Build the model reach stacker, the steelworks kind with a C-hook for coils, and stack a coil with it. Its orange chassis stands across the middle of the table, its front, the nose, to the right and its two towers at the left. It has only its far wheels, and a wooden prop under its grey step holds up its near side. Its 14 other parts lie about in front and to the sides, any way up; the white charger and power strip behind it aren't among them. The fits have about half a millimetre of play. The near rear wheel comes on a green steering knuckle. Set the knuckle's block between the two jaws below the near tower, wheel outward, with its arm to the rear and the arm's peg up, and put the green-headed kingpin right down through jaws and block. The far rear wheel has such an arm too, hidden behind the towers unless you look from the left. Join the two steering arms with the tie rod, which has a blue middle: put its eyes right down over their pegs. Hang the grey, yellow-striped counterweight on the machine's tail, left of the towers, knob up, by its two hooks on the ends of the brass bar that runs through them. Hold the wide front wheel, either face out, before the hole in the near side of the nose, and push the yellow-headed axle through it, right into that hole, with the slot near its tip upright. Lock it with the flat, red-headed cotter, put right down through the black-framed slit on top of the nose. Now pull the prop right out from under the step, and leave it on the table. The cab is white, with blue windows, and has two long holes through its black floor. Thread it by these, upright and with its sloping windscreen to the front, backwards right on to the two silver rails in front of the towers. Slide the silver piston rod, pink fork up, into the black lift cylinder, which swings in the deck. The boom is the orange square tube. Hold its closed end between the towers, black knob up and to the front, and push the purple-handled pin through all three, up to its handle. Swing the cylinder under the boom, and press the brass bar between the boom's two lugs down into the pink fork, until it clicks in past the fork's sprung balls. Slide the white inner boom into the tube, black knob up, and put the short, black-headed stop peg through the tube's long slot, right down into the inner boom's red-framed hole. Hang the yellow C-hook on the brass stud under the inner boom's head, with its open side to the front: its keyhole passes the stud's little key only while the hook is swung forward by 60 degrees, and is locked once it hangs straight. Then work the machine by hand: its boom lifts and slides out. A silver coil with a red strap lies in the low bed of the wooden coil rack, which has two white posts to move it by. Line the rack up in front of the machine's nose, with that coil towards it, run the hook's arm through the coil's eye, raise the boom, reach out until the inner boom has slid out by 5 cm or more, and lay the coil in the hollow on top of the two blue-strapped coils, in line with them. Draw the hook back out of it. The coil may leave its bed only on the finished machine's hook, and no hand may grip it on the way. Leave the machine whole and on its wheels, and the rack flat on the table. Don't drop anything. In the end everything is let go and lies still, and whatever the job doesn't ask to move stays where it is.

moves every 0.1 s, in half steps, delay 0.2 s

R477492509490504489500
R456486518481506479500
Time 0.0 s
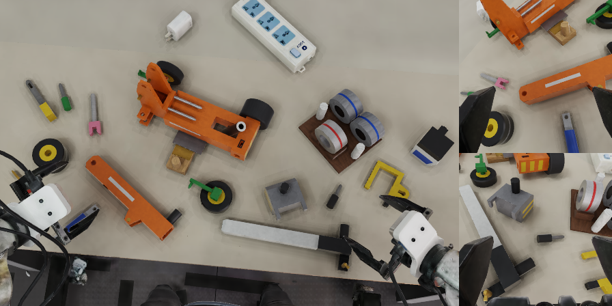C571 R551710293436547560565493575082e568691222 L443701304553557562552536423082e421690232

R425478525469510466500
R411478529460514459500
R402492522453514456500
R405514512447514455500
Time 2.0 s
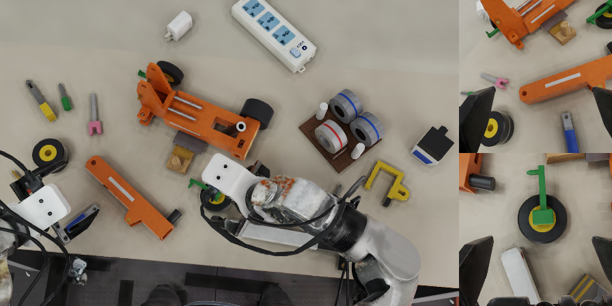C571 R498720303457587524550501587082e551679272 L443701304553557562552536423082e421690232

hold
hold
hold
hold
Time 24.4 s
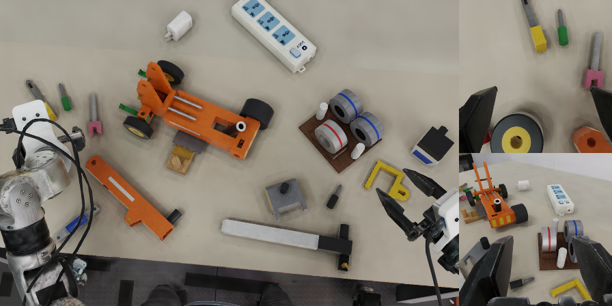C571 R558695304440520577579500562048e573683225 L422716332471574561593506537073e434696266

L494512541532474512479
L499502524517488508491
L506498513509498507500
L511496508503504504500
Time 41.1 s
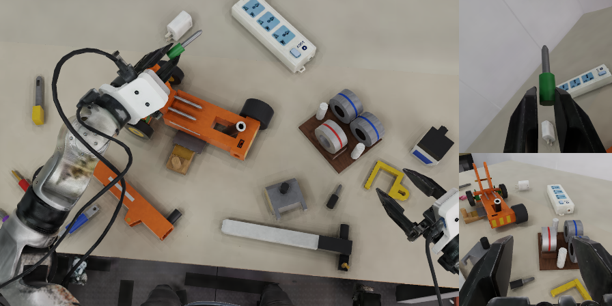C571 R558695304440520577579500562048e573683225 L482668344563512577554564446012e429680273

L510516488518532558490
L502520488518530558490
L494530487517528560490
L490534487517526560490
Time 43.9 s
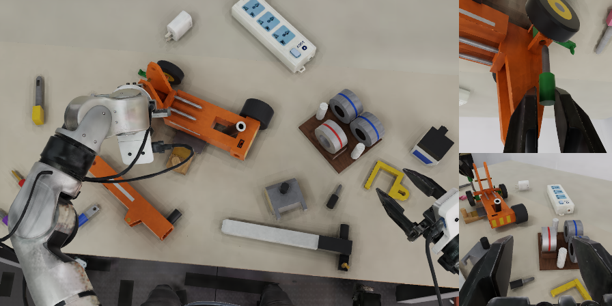C571 R558695304440520577579500562048e573683225 L460709342494586551400497493012e440666284

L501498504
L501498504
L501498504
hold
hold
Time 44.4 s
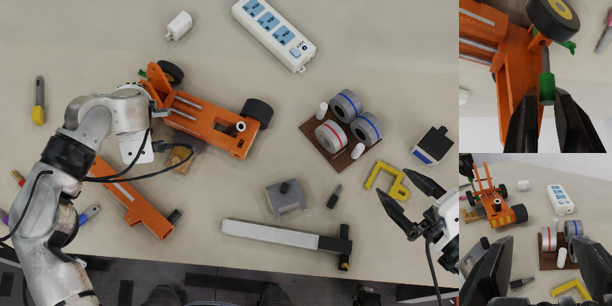C571 R558695304440520577579500562048e573683225 L460709342494586551400498492012e441666284

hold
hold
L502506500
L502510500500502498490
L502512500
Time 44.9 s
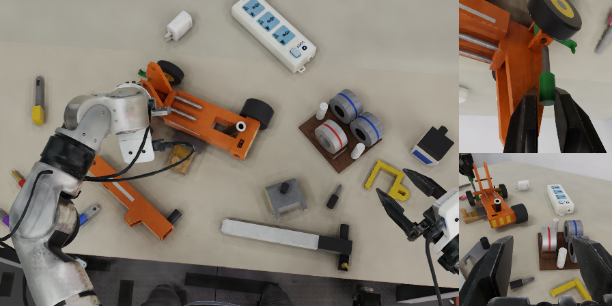C571 R558695304440520577579500562048e573683225 L460709343494586551400499491012e441666284

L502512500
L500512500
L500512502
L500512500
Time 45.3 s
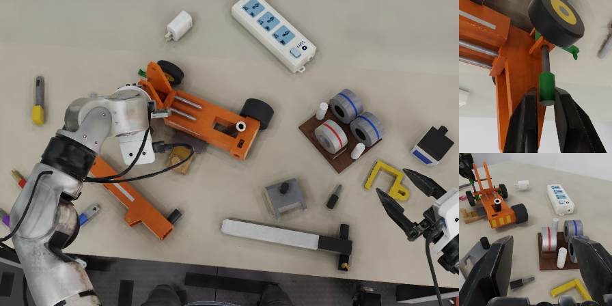C571 R558695304440520577579500562048e573683225 L460711342496586551400500491012e441667284

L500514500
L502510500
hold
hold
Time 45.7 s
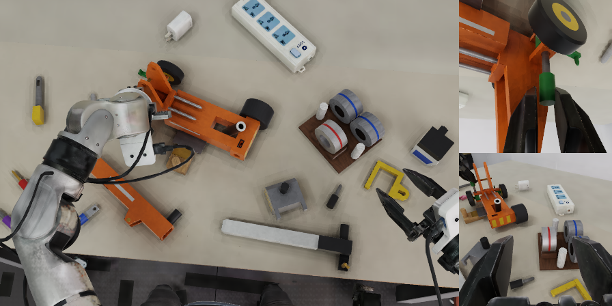C571 R558695304440520577579500562048e573683225 L460714343496586551400500492012e441668284

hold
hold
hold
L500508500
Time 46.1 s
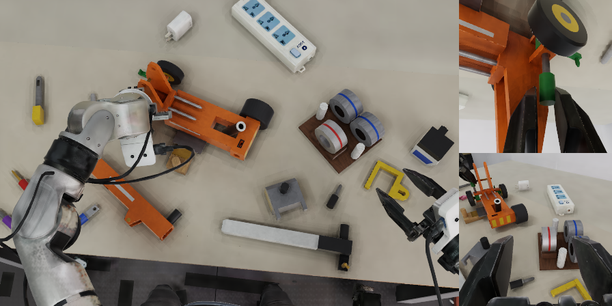C571 R558695304440520577579500562048e573683225 L460714343496586551400500492012e441669284

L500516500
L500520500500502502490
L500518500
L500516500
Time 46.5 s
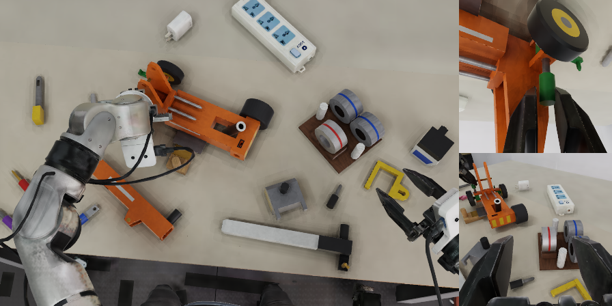C571 R558695304440520577579500562048e573683225 L460716343496586551400500492012e441669284

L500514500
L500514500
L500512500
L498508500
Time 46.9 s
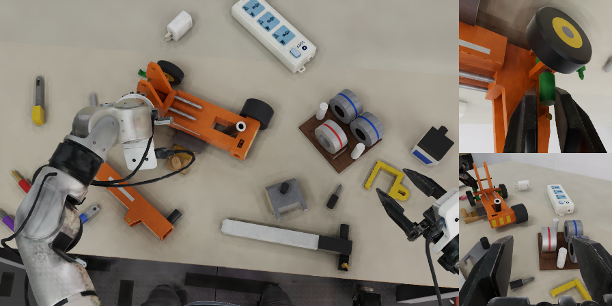C571 R558695304440520577579500562048e573683225 L460719343495586551400499493012e441671284

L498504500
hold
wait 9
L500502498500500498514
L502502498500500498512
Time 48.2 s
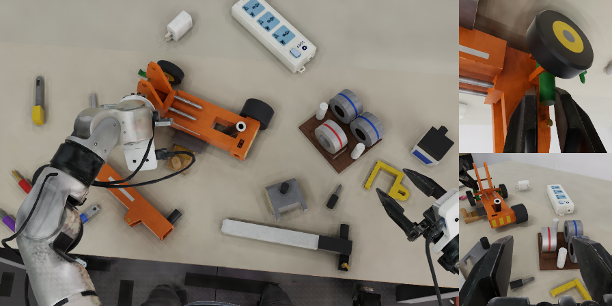C571 R558695304440520577579500562048e573683225 L460719343495586551400499493012e441671284

L500502498500500500508
hold
hold
hold
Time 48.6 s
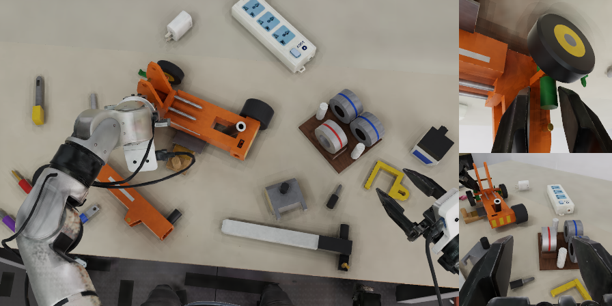C571 R558695304440520577579500562048e573683225 L461720342496586551400500493022e441671284

L499490496
L499482492
L502476488
L506474485500498498500
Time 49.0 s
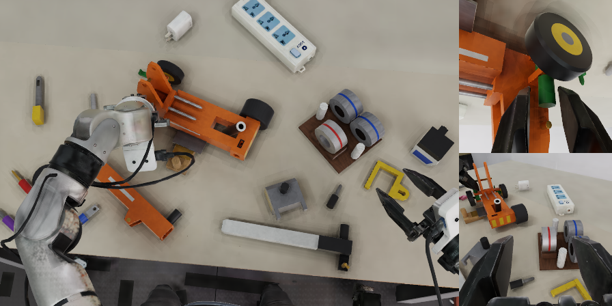C571 R558695304440520577579500562048e573683225 L460719342495585552400498493022e440671283

L503466481497490496500
L499458480497480496500
L493462477499466490500
L489468477498454488500
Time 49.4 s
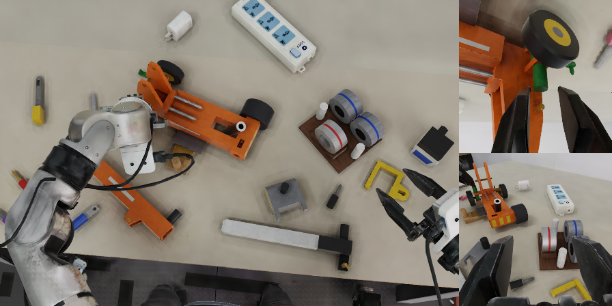C571 R558695304440520577579500562048e573683225 L459715340492586551401497489022e438670282

L482482472495444479500
L477498467490440473500
L472504460487440464500
L473506455486442460500
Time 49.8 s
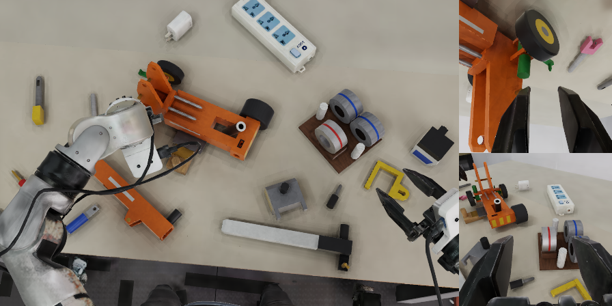C571 R558695304440520577579500562048e573683225 L456711335484588546408503462022e435670280

L471504452485444454500
L475504451485446452500
L477504451485448452500
L477502453487446451500e461478453
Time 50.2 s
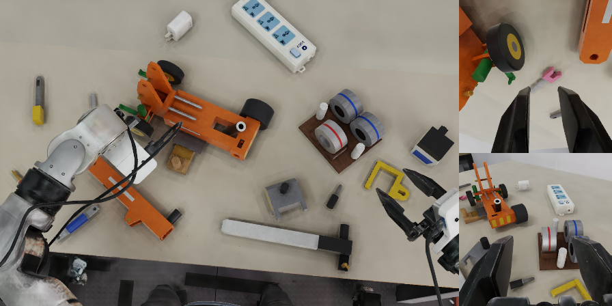C571 R558695304440520577579500562048e573683225 L449713327489594531430515431022e429672274

L475502453487446451500e462472449
L478508449485448450500
L478512447483448450500
L479502452485446450500
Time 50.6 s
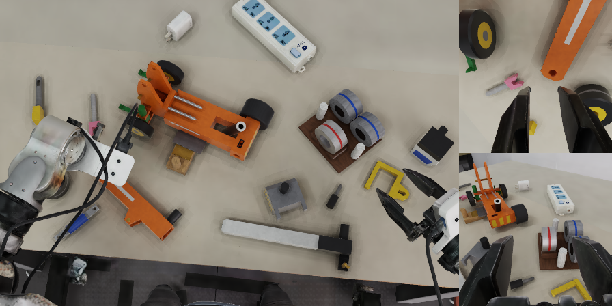C571 R558695304440520577579500562048e573683225 L443714318506598521462522410022e422669266

L480498458487446449500
L478500459487446451500
L476500461489446451500
L476498461491446451500
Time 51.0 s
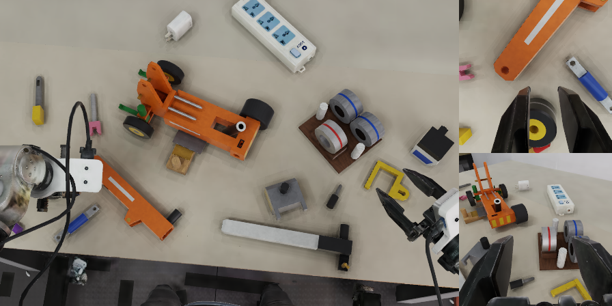C571 R558695304440520577579500562048e573683225 L437717307526596514499515401022e418664257

L475494465495444450500
L475498463497444450500
L472504458510444454512
L465506452521442461512
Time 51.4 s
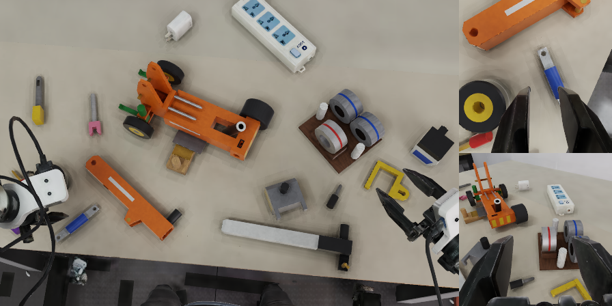C571 R558695304440520577579500562048e573683225 L432719298545587517534501406022e418656251

L468504460524454472512
L474502471521464481507
L477502483511480494500
L484504486504488499500
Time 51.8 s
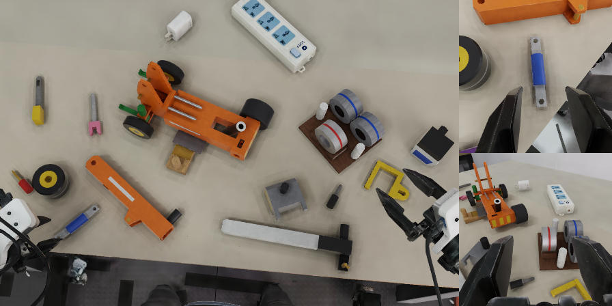C571 R558695304440520577579500562048e573683225 L428720291556573540559498420037e418653251

L486504490498494502500
L486506490
L486506490496496503500
L486506490497496505500
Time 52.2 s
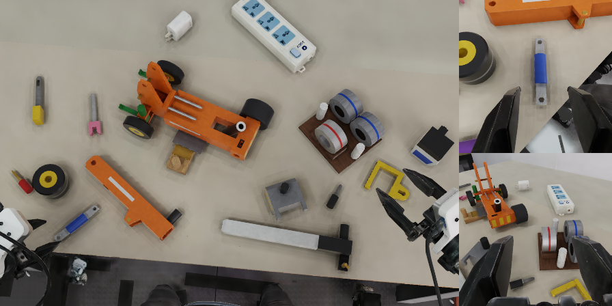C571 R558695304440520577579500562048e573683225 L427719290556569546564500423039e418653250

L489506493
L493502497
hold
hold
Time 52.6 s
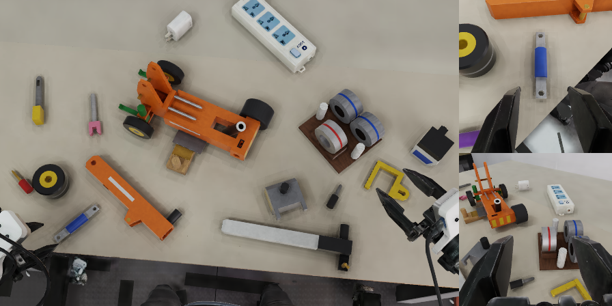C571 R558695304440520577579500562048e573683225 L426720289554570546565500424039e418654250

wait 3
L509518509
L519532518
L523538519
L520532515498504500500
L516526514
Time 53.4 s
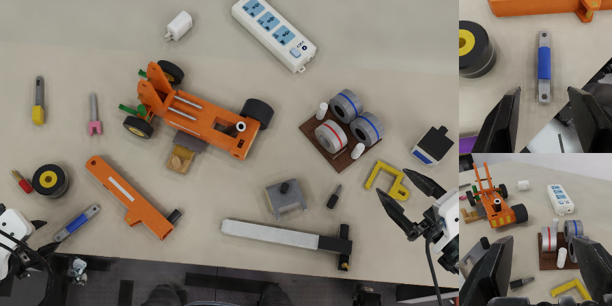C571 R558695304440520577579500562048e573683225 L427723291553570547566500425039e417656249

L516522512
L514518512
L512512510
L512510510
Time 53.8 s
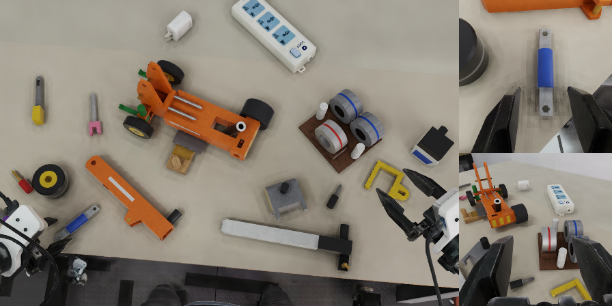C571 R558695304440520577579500562048e573683225 L430728293554571546566499425039e416660249

L514510512
L516512512
L514508510
L509502507
